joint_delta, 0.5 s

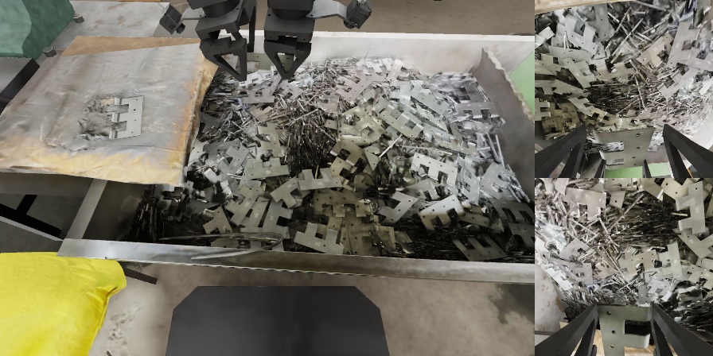R joints -103 13 112 -81 86 -16 -71, 602 -13 250, 12 -2 -99, -98 15 -13, 51. L joints 97 -25 -104 73 -96 49 57, 613 64 246, 2 -28 -96, 99 -13 6, 75. Torso joints 187. Base. Camera 219 23 503, 51 0 -86, 0 -100 0

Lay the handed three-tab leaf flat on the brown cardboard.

R500500500501500503500489 L500500500500500498499462 B500500500
